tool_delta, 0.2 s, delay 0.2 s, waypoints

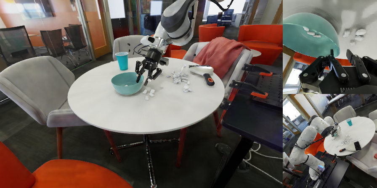R -15 279 548, -47 73 -50, 84 19 -51, 41. Camera 347, -3 54 84, 100 6 0

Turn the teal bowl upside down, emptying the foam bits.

R511496510499503498460
